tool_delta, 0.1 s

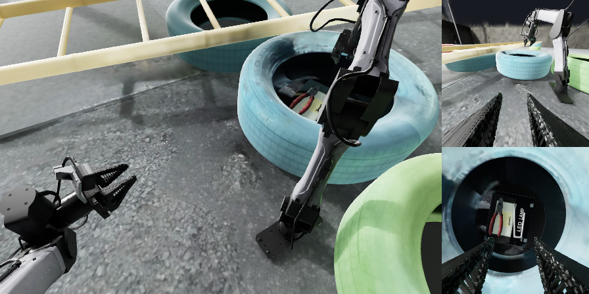R 376 427 620, 21 90 37, 86 1 -51, 65. L -215 486 283, 76 0 65, 65 -1 -76, 42. Camera 709, 0 80 60, 100 0 0

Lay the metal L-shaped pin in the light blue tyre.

R500501507499499500501 L500500500500500500501
